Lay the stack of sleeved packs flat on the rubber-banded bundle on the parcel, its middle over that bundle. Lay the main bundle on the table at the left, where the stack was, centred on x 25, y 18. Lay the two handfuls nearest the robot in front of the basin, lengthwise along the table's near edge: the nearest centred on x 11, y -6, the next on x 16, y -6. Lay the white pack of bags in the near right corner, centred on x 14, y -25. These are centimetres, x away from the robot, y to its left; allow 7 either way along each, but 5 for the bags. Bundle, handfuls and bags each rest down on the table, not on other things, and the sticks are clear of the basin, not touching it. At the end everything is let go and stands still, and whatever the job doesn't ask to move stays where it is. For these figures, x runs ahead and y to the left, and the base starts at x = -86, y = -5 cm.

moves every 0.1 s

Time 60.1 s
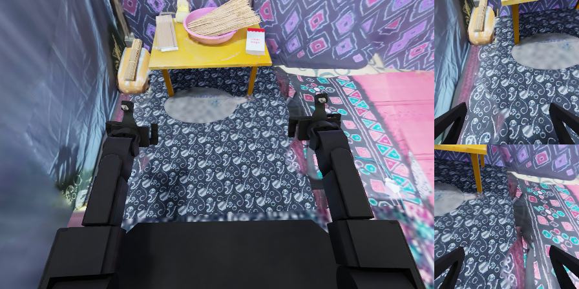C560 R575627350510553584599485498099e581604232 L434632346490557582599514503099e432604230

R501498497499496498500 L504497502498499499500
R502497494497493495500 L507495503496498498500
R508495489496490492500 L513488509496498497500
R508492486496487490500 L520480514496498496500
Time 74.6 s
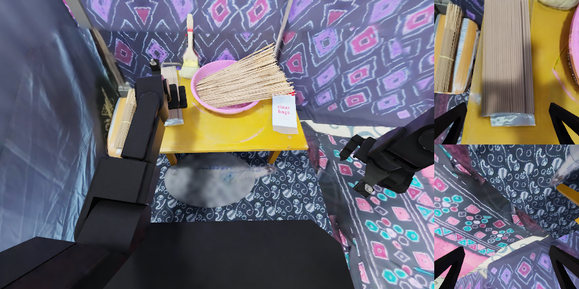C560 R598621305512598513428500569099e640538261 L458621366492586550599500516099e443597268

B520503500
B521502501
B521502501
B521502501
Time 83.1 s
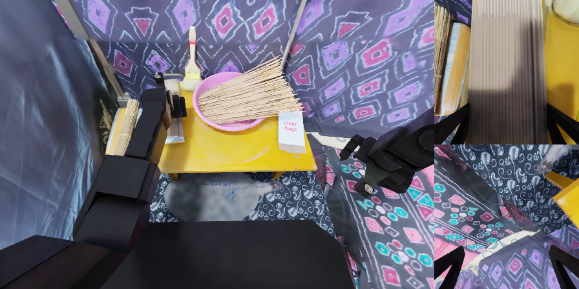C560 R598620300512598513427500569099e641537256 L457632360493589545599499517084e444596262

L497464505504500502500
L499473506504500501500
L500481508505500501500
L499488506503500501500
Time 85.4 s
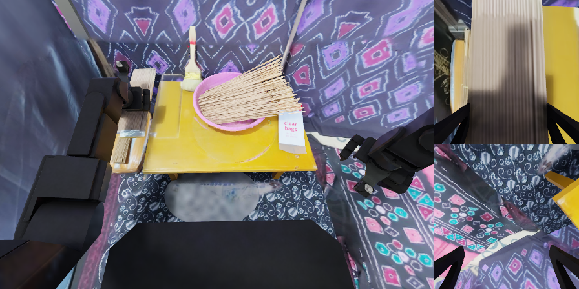C560 R598620300512598513427500569099e641537256 L431623360499587550600500502084e422591259

L459511496500502501500
L463513496500502500500
L465519495
L466524495499501500500
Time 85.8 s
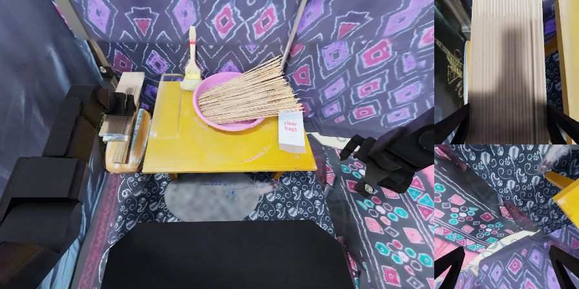C560 R598620300512598513427500569099e641537256 L418629360501586551600500498084e414587257

L471525494
L472528493498500501500
L476530494
L481528494
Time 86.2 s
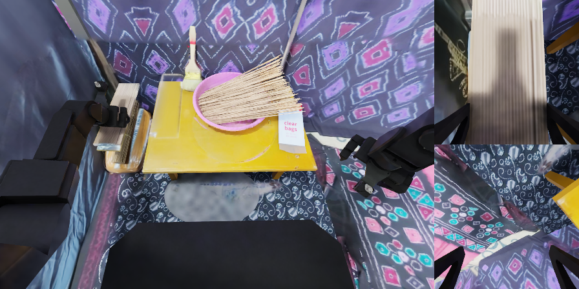C560 R598620300512598513427500569099e641537256 L409641357502587550600500497084e411586256

L484529494
L488529496
L491524497
L492527495
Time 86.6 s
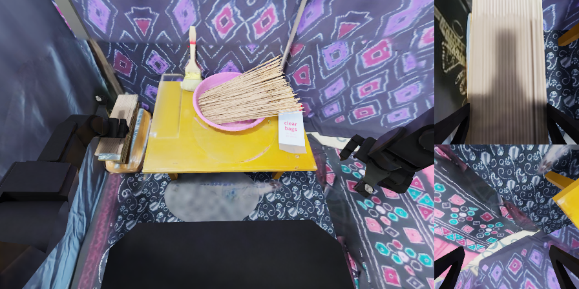C560 R598620300512598513427500569099e641537256 L405652354502587550600499497084e410585257

L494527497
L496520498
L500517499
L503515501
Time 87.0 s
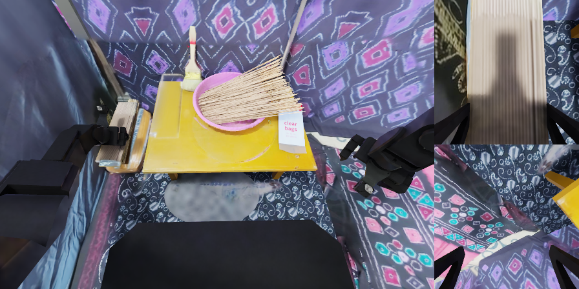C560 R598620300512598513427500569099e641537256 L401661352501587549600500498084e410583260

L504513502
L507513502
L509512502
L511509503
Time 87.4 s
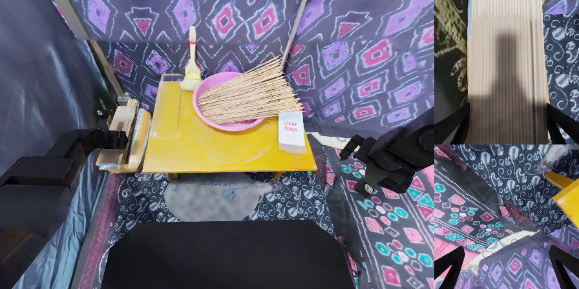C560 R598620300512598513427500569099e641537256 L399666351500587549600501499084e411581263

L511507504
L511506505
L511506505
L512506505
